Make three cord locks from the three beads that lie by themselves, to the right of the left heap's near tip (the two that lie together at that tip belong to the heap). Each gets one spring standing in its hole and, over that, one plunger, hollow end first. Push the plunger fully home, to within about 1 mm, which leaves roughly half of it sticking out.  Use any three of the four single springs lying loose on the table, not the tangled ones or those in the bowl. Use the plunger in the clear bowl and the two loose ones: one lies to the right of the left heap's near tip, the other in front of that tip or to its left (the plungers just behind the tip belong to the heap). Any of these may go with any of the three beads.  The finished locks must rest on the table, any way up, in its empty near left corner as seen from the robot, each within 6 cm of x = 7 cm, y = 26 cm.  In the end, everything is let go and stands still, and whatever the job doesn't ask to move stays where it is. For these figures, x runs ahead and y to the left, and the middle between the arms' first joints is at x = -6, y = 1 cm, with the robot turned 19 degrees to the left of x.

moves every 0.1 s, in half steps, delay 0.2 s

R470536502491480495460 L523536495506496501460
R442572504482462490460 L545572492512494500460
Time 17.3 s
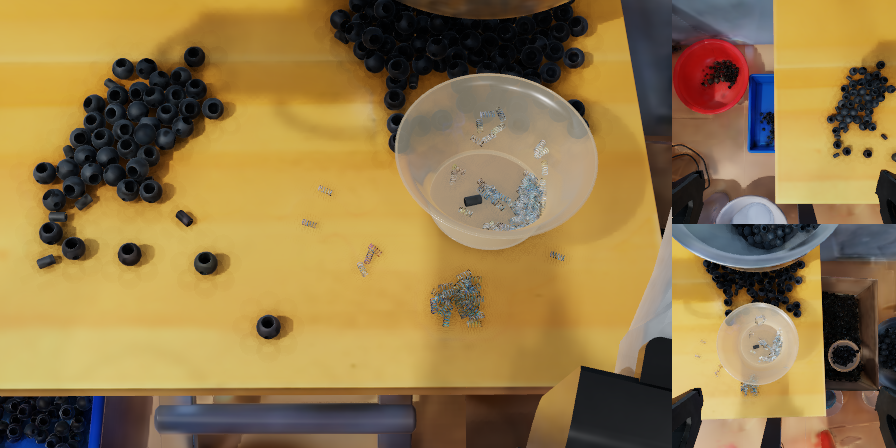C559 R544610356501587549600499499090 L424609357498586551600502500090

R418602506476444487460 L563598487518490501460
R415606510478438485466 L559586500529484502480
R420604518479438483475 L553576515535478501489
R422604519481436480492 L549574521536476501500
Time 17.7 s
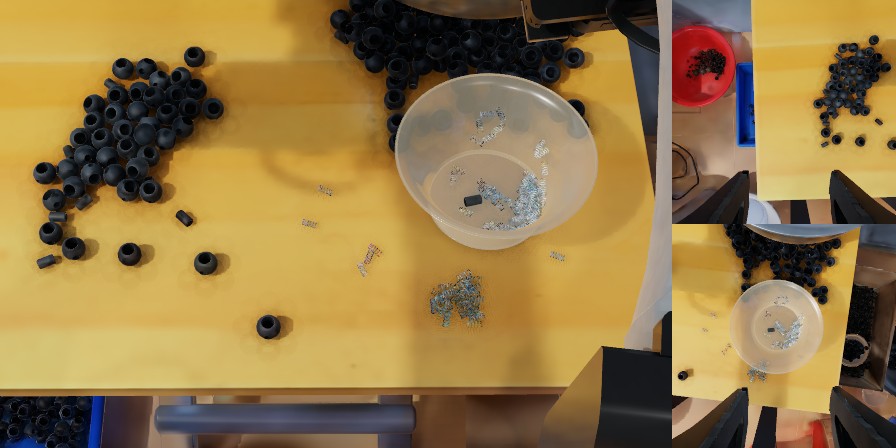C559 R534622355494592538598499519034 L434624352500587550600502497037

R420604520483434480500 L549576521538474501500
R420604518483432482500 L549576521538472499500
R420604518483432482500 L549574521540470496500
R420606518483432482500 L550572523542468496500
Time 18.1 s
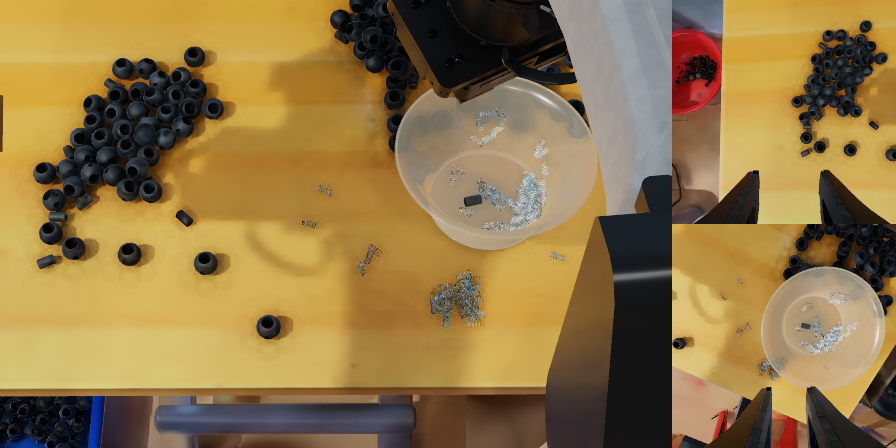C559 R520640357491597522586496551017 L445643349497582557600504499031

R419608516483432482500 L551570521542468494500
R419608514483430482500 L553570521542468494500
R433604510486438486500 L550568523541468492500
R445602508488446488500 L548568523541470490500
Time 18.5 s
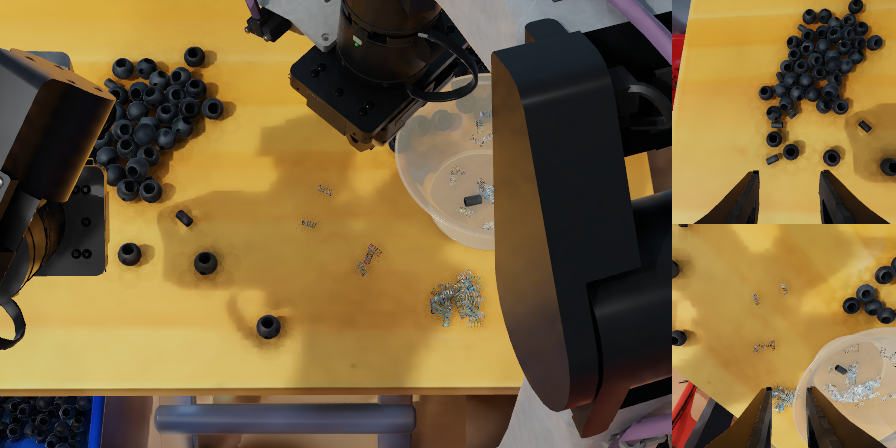C559 R506657359494600507563498578017 L455660347492576565600507504031

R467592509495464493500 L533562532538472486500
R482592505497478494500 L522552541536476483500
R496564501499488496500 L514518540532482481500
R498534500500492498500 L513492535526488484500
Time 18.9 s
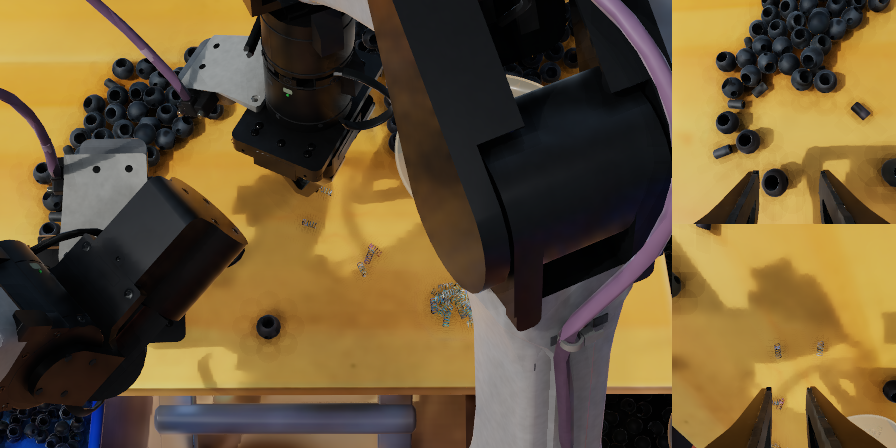C559 R497674361499600500542501591017 L462678346485570569599510511031

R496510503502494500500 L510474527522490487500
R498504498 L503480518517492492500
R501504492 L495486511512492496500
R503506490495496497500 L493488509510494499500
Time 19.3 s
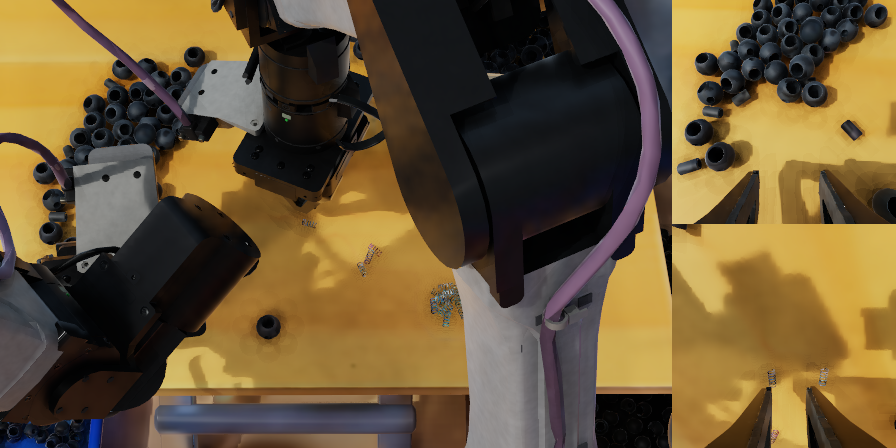C559 R497679362499600501540500592017 L464680350486565574599503515031

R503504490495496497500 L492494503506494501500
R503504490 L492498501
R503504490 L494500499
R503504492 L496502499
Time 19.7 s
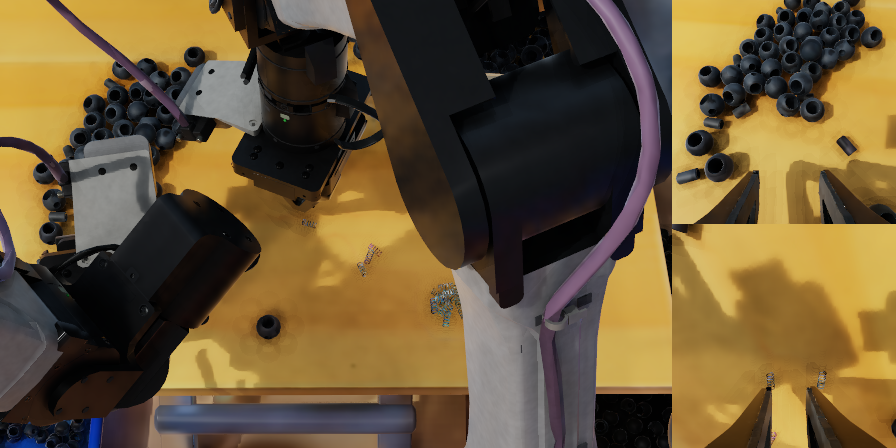C559 R496679362499600501538499592017 L464679351486562577598501518031

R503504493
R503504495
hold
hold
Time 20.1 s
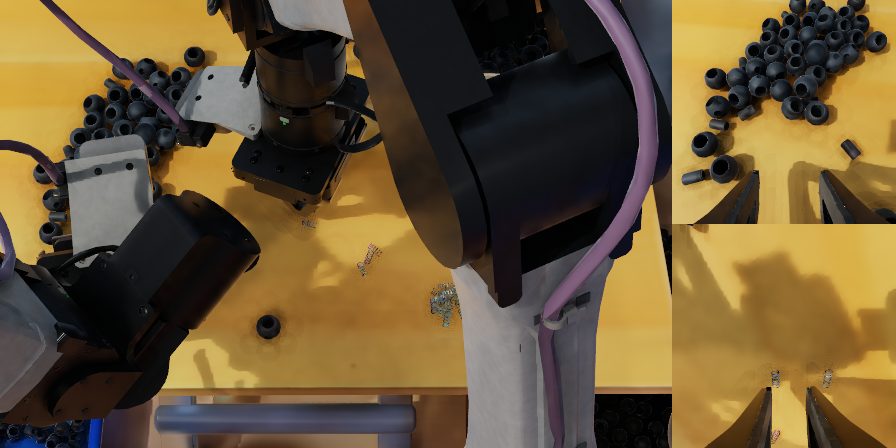C559 R497680361500600500538500593017 L464678351484562577598501519031

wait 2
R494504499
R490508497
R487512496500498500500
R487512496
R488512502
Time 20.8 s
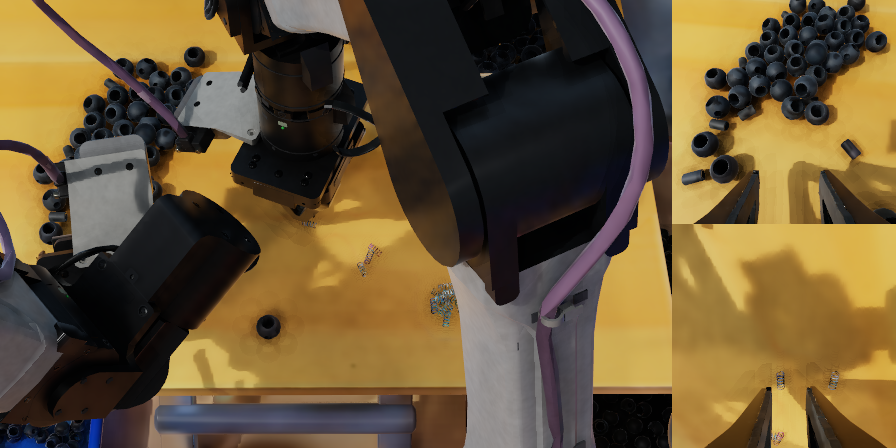C559 R496681360500600498537501593017 L464678351484562577598501519031

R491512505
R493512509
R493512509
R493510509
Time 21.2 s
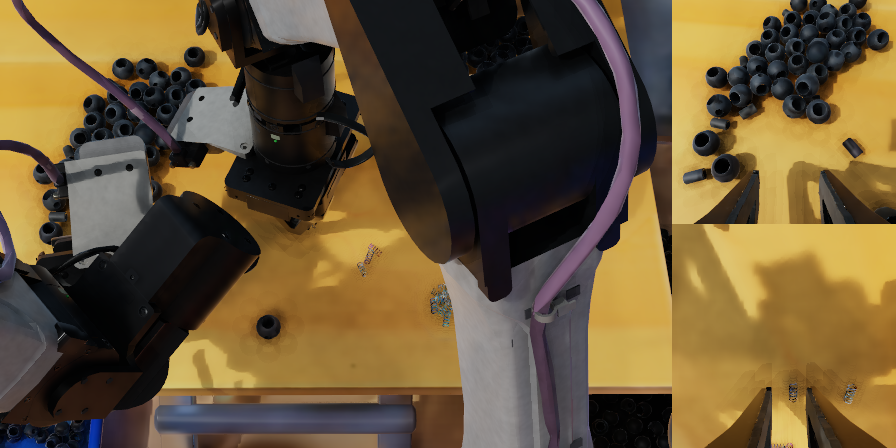C559 R495683359501600497535502594017 L464679351484562577598501519031

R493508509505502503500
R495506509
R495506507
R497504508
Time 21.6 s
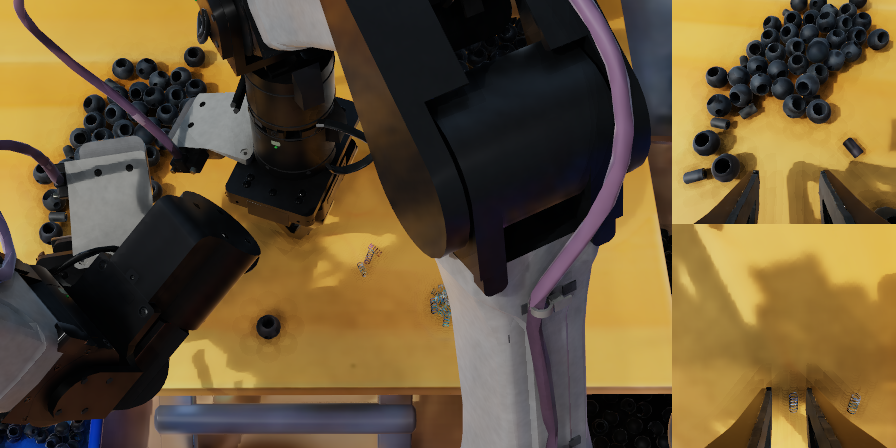C559 R495684359501600498535502594017 L464679351484562577598501519031

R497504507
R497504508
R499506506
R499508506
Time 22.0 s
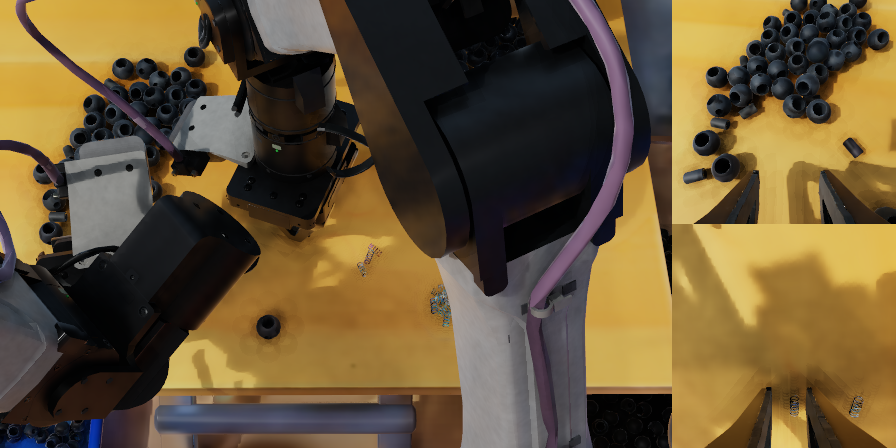C559 R495685359501600498535502594017 L464679351484562577598501519031

R501510506
R501508504
R501508504
R501508504
R501508504
R501508504
R501508504
R501508504
R501508504
R501498504
R501488504
R501486504
R499486506
R499486506
R499486506
R499486506
R499486506
R499486504
R497486507
R497488507
R497492507
R499496506
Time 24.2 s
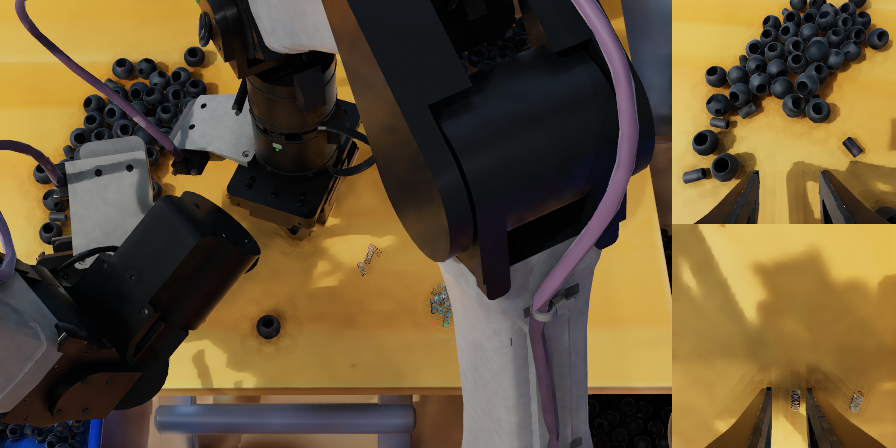C559 R496684358501600498535502594017 L464679351484562577598501519031

R499498504
R499498504
R499498504
R499498504
R499498504
R499498504
R499498504
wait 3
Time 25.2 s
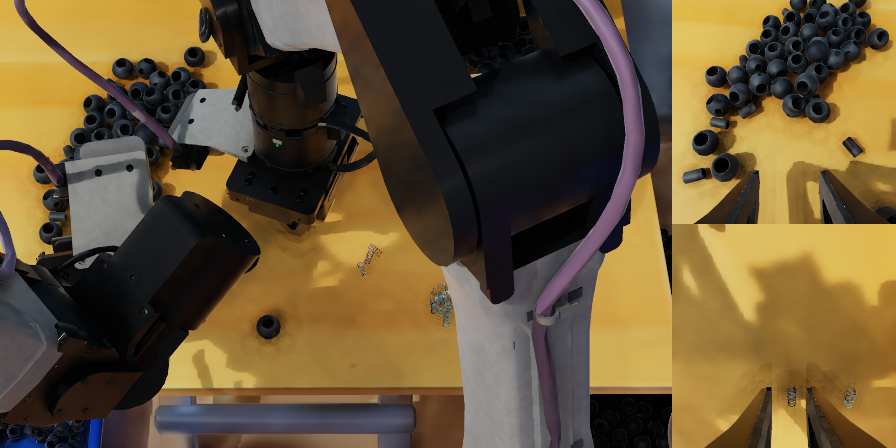C559 R495683359500600499535501594017 L464679351484562577598501519031

R496502503
R495502505
R495506505
R496510501
R497516496
R499518496
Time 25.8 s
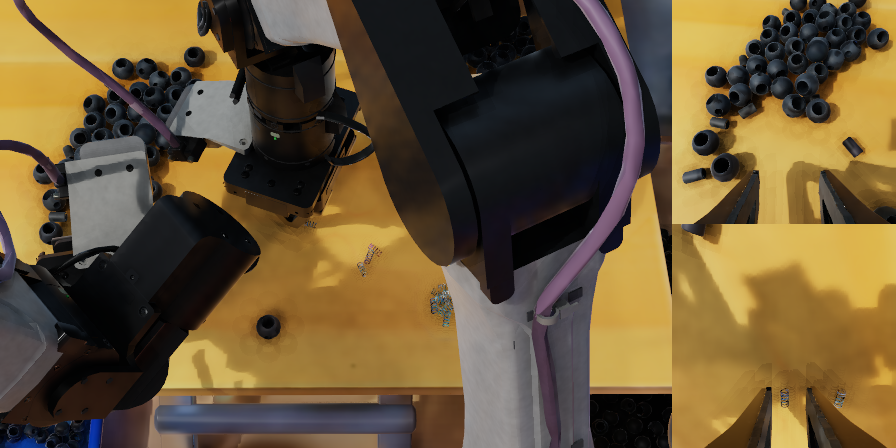C559 R495682360500600500535500594017 L464679351484562577598501519031

R499518496
R501520494
R501520494
R501522492
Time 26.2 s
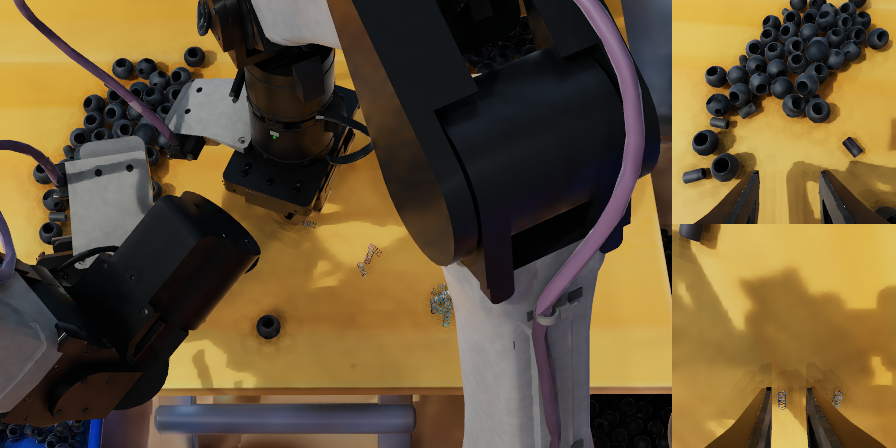C559 R495682361499600501535499594017 L464679351484562577598501519031

R503522492
R503524490
R503524490495500497500
R502524488493500497500
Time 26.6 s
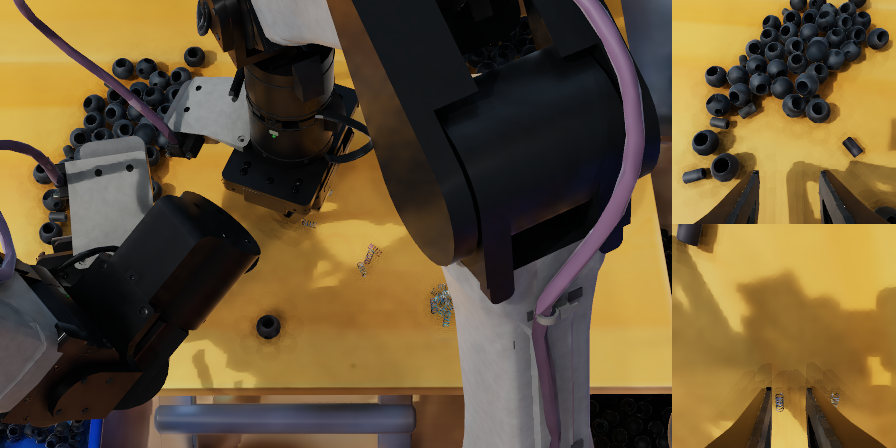C559 R494682361499600502535499594017 L464679351484562577598501519031

R504524487493500497500
R504524487493502497500
R504522487493502497500
R505518489495500497500
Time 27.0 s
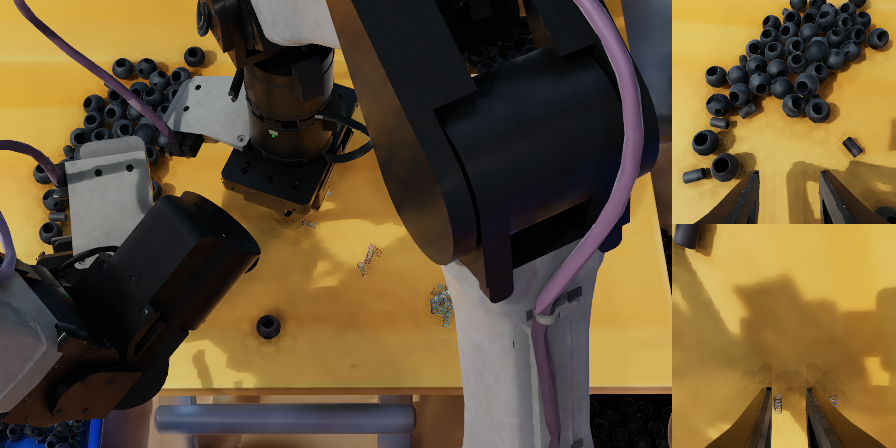C559 R494683362499600502535499594017 L464679351484562577598501519031

R503510492
R502504498
hold
hold
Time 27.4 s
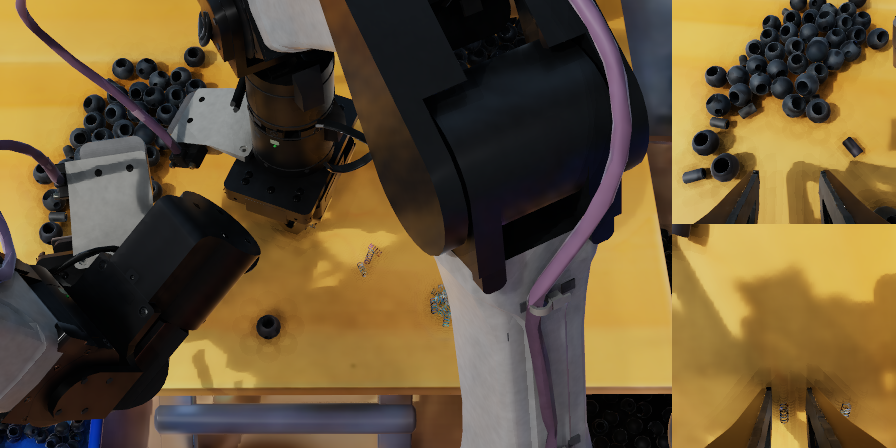C559 R495685360500600500536500593017 L464679351484562577598501519031

R502502498498500500483 L510474499500510500500
R502502498498500500483 L520450497500518500500
R501502496498500500494 L526448498500540500500
R499502496 L524462497500558502500
R501488496 L519494489497574507500
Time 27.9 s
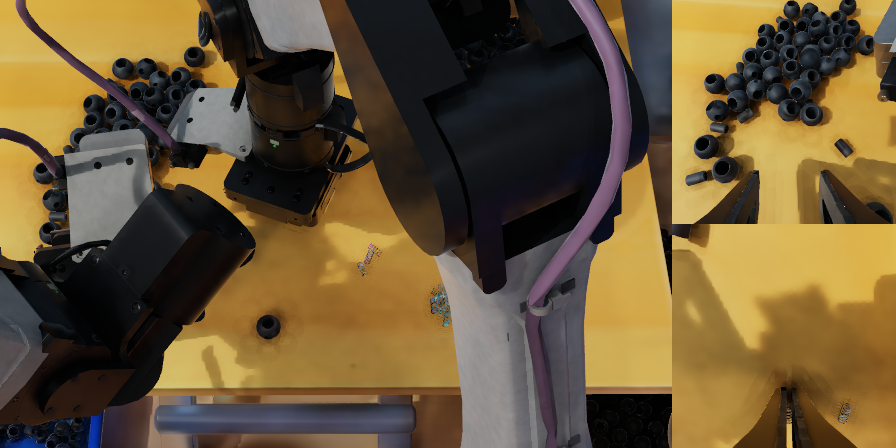C559 R495685361500600500536500593002 L465674351489561578599499515031

R502472498 L518512485495584511500
R502450498 L535506489499592506500
R500428498 L547496491502600502500
R497430507 L555492490504604499500
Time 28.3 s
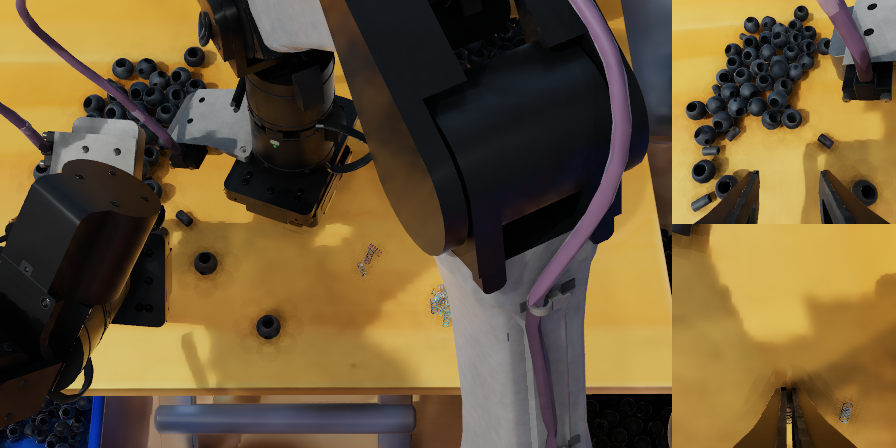C559 R495685360500600499536501593002 L464672351510563577599500487031

R495442509507500503498 L556492484506606497500
R497460507506500501498 L560490479507608495500
R499470504 L560480481509608493500
R497470508507500503498 L558474484513608490500
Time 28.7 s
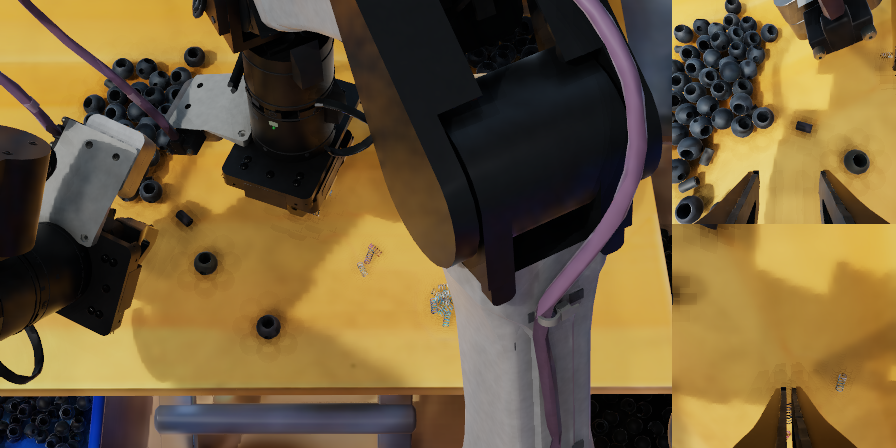C559 R495680359501600497536502593002 L466675350538567564586500450031

R495470511507500503498 L553476478511608490500
R493472511507500503498 L548486471508602489500
R495480509 L544494465507594489500
R497492505 L541516464505572489500
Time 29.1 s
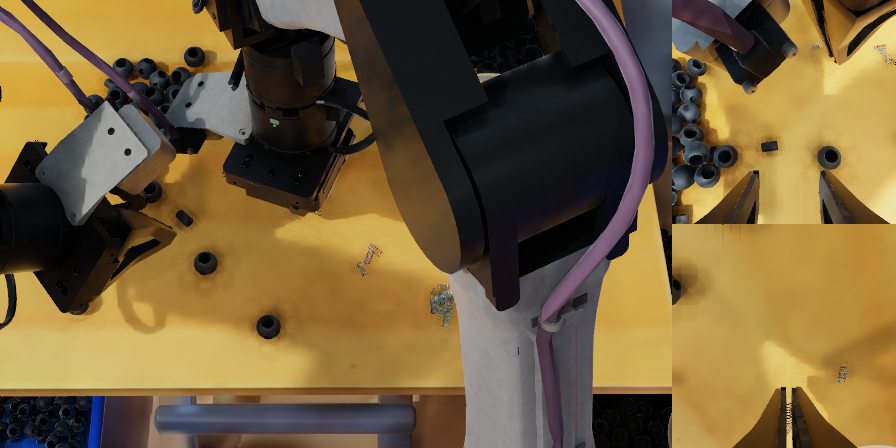C559 R495678359501600498536502593002 L470673352563566541556499417031

L538534466505552489500
L528526470503532490500
L520506481505520489500
L517488492508514489500
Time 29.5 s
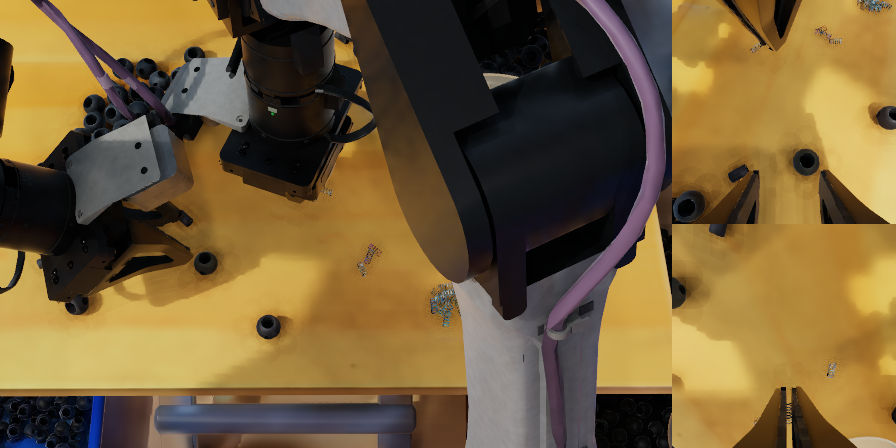C559 R495676360500600499536501593002 L474678350573566519527498404031

L515486494507510489500
L515488492503508490500
L513488492501508490500
L511490492501506492500
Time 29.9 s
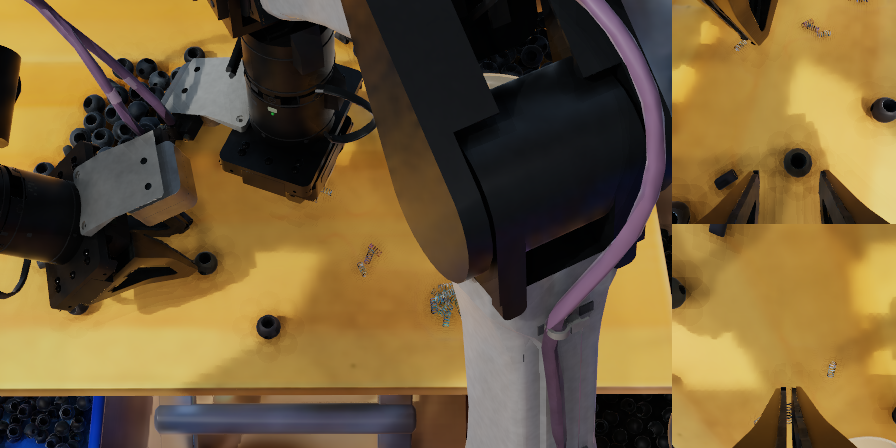C559 R495676360500600499536501593002 L475679349574565517522500403031

L509494493499504494500
L505498495
L501500496
hold
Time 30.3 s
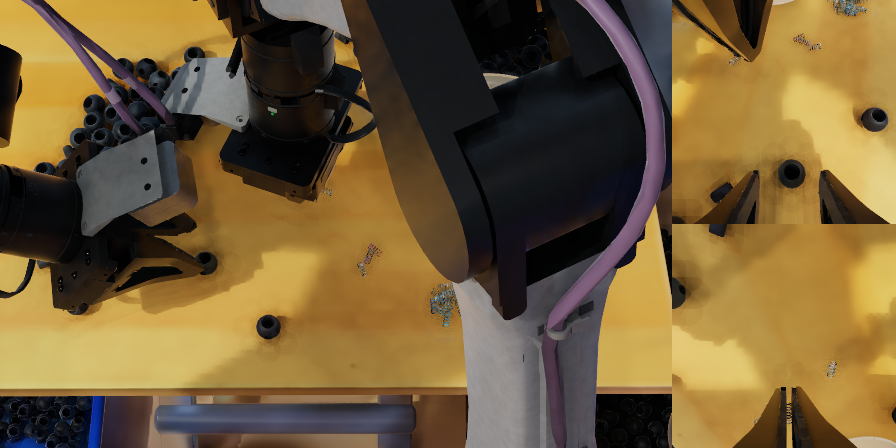C559 R495676360500600499536501593002 L476678348577562515520500402031

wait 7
L500508500
L500512500
L502516502
L503516504
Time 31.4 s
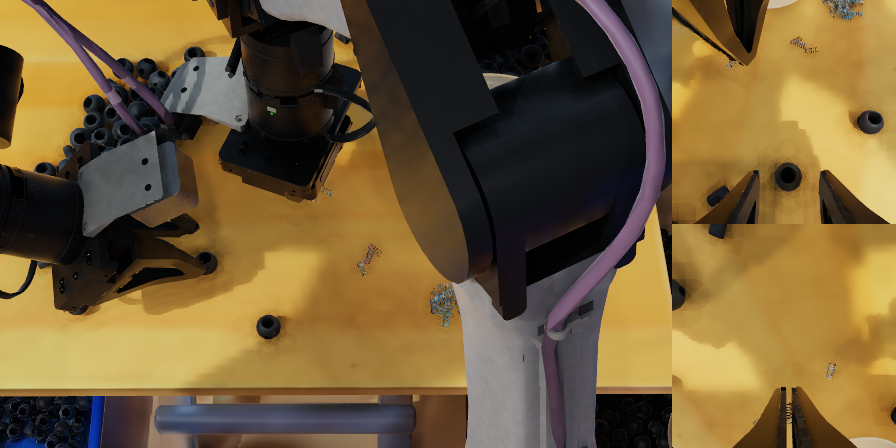C559 R495676360500600500536500593003 L476678348577562514519499402031

L503514504
L505514505
L503514506
L503514506
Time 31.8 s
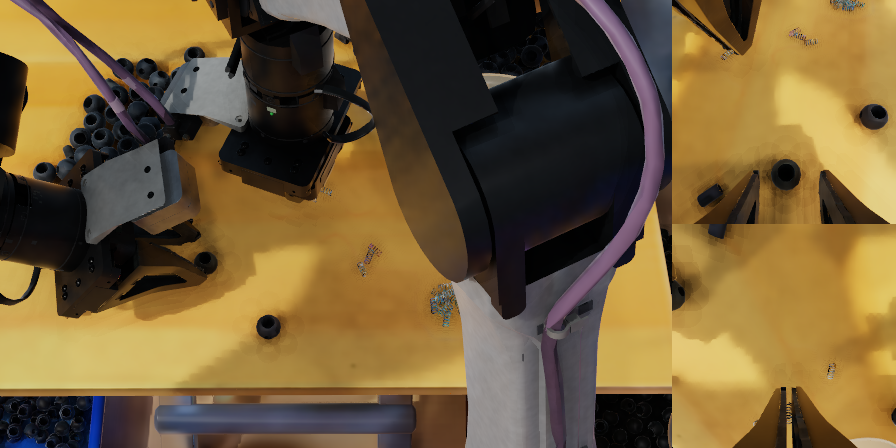C559 R495676360500600499536501593003 L477680348577562514519498402031

L501512504
L501510504
L501508504
L501506504
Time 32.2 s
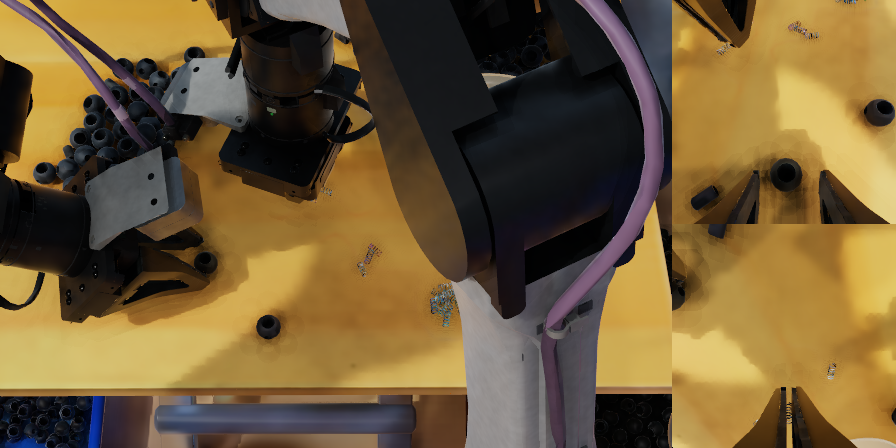C559 R495676360500600499536501593003 L477682348577562514519498402031

L501506504
L503506504
L500508502
L500508502
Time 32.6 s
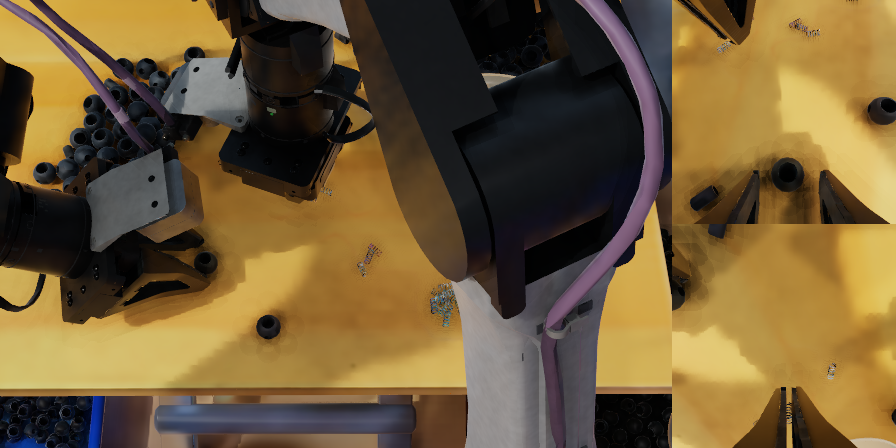C559 R495676360500600499536501593003 L477683348578562514519499402031

L500508502
L500508502
L500506502
L500504502
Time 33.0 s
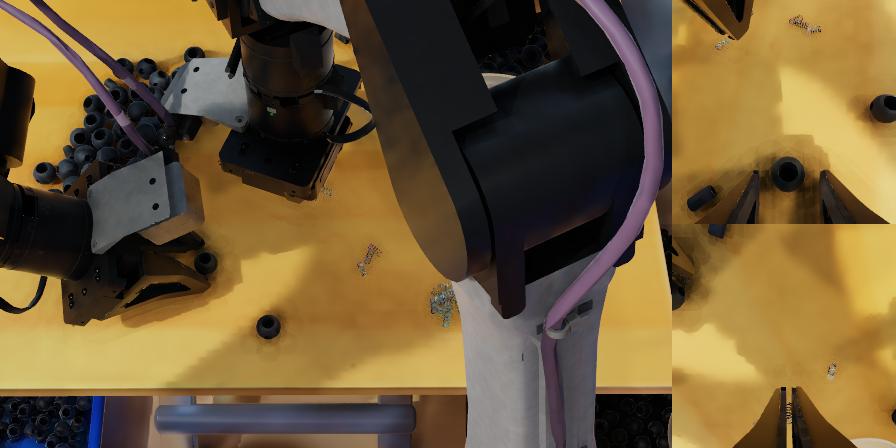C559 R495676360500600499536501593003 L477684348578562514519499402031

hold
hold
L500506502
L500508500
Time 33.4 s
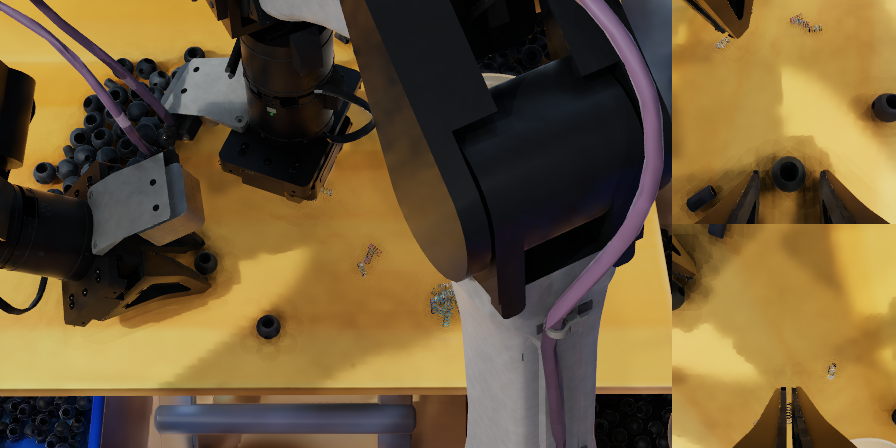C559 R495676360500600499536501593003 L477684348578561514519499402031

L500506500
L500506498
L500506498
L498506498
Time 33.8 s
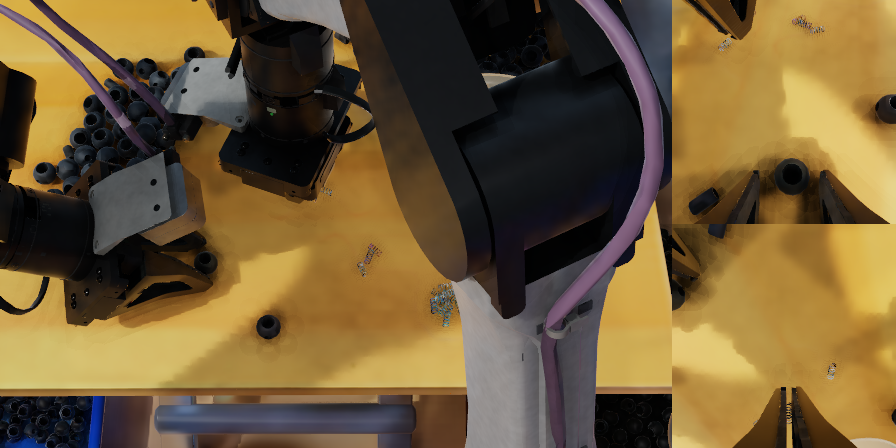C559 R495676360500600499536501593003 L477684348578561515519500402031

L497506496
L497506496
L497506496
L497506496
L497506496
L497506496
L497506496
L497506496
R498478498505508518498 L497506496498498502477
R495458497511516533498 L497506496498498502477
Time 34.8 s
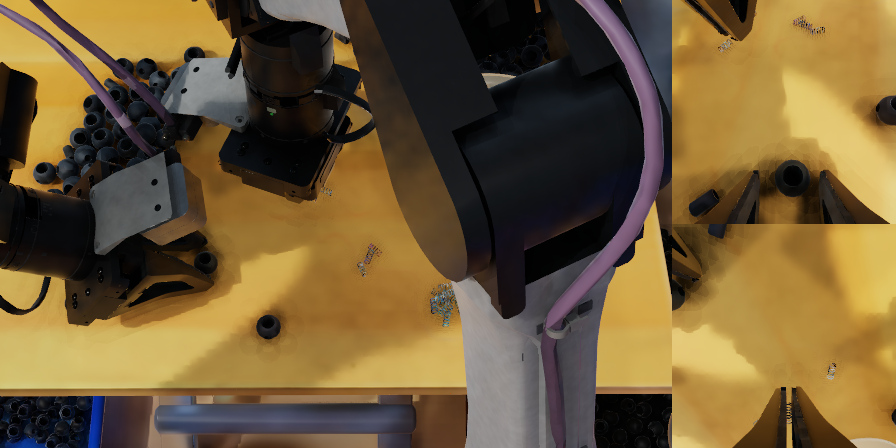C559 R495676360500600499536501593002 L477684349578561515519500402031

R491446495518526552498 L497506494496500503489
R487440494522530568498 L497504494496500503492
R479444497525530577498 L497490494496500503492
R469448498524526581498 L497474494496500503492
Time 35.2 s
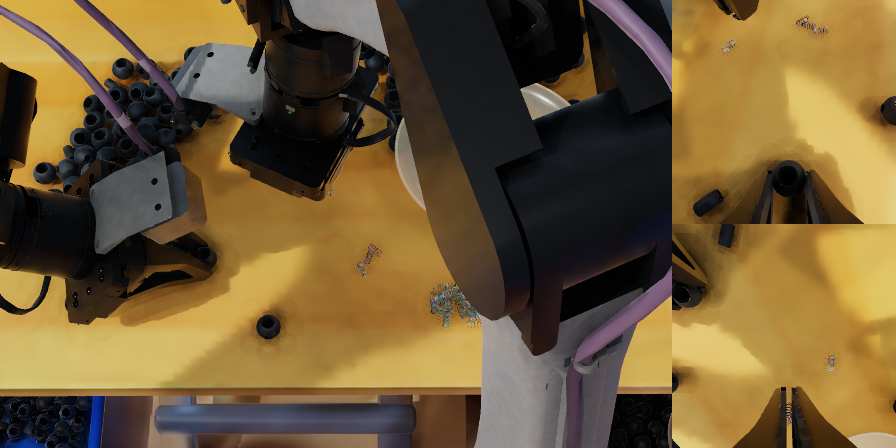C559 R495673360491600503541501591003 L477684349578561516520501402016

R464446503526518585498 L497452494
R461438508531514587498 L500430502
R459430508533506588498 L499398520506512497490
R459424508535500590498 L495374535509522493490
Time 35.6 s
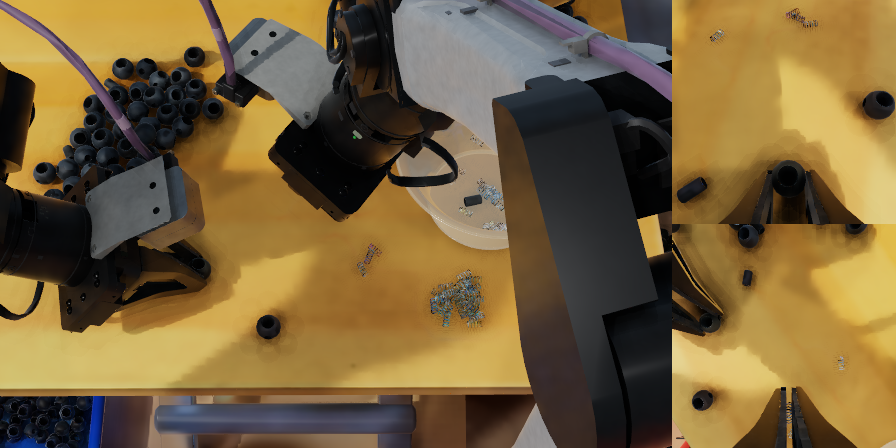C559 R496667357457588519555509583003 L476683346576564513520496402016

R461416508539492589498 L489364536509532493490
R462410503543486587498 L485362520505536491490
R464402499546476584498 L488362504500540488490
R467392497552466581498 L489366495498542486490
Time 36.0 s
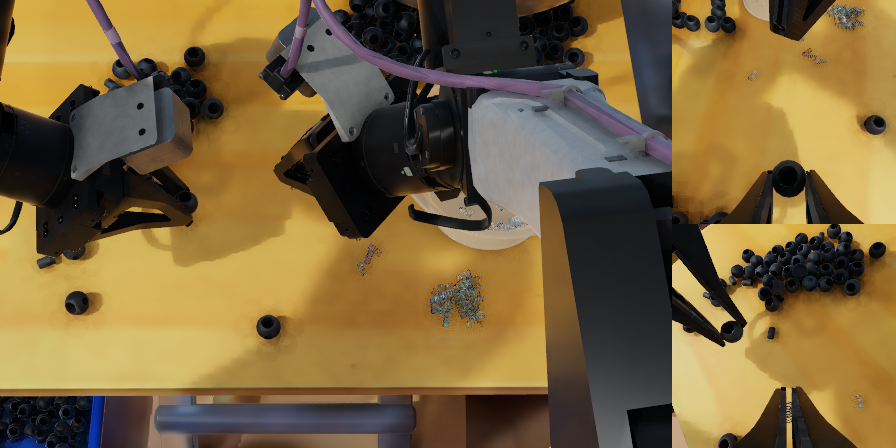C559 R493663356432566530556520581003 L475670353575566510515499401016

R471386492557454575498 L496404484496532486490
R473390484560446566498 L501436478498520486490
R466398477560444550498 L506462473498510486490
R461406469558444538498 L506468487502506486490
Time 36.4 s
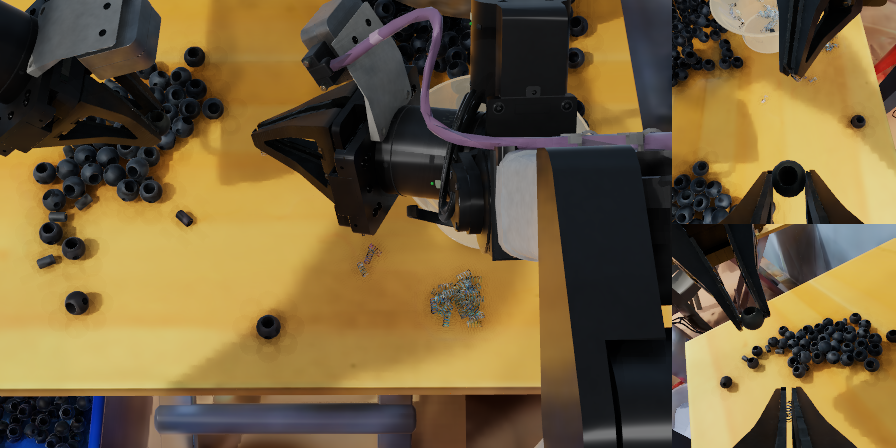C559 R489653358409526531538524590003 L472653357575566497496499400016

R443428472548458525498 L508468501506502485490
R428450476538470515498 L507470505508500485490
R447458483529482508498 L507472509508500487490
R477464495523494507498 L505476509509500491490
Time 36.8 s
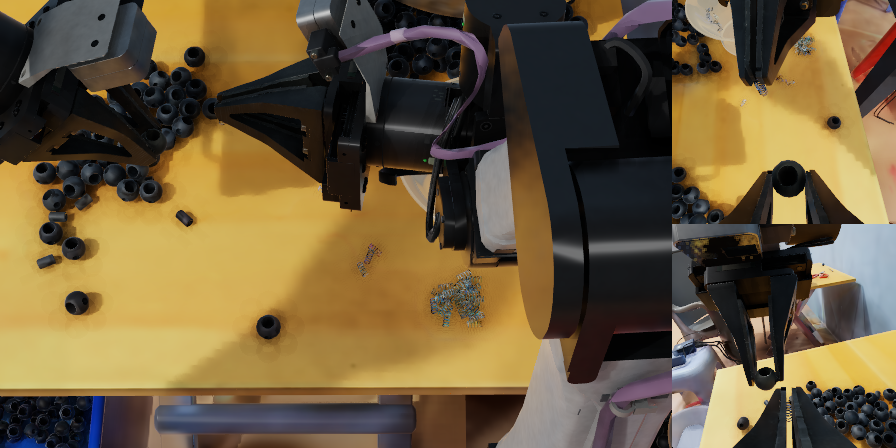C559 R483646358401505516516514598003 L472652353575566492493496400016

R501476504515502504498 L505480509507500495490
R505484505510504503498 L503486506506500497490
R505488503508504501498 L501492504
R505490503508504501498 L500496502
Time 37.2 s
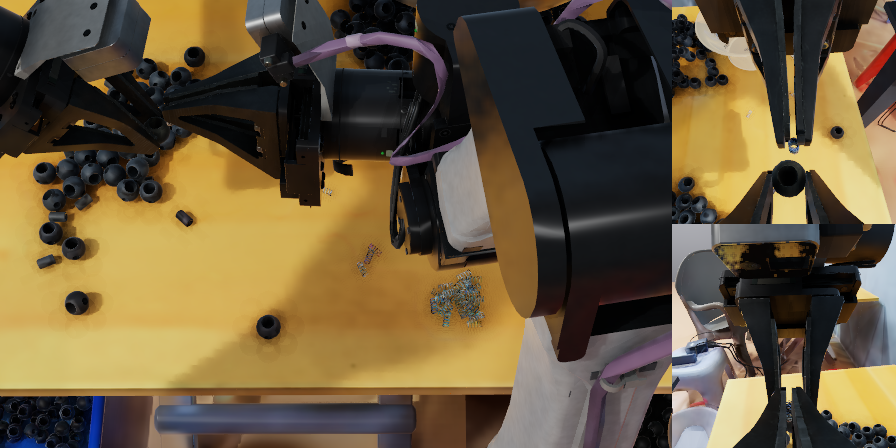C559 R476642355400501506506505600003 L472650354578562493493498400016

R505490503508504501498
R504490501506502501498
R502492500
R502494498
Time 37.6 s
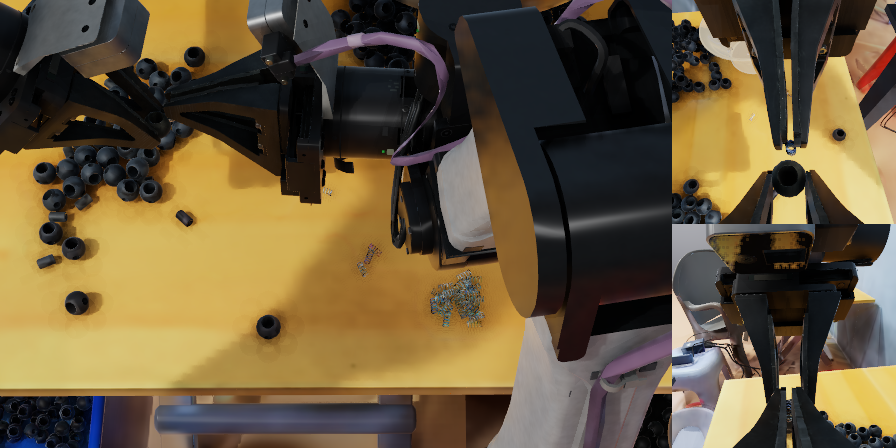C559 R476641355400500507507503600003 L473648354579561494492499400016

hold
hold
hold
hold
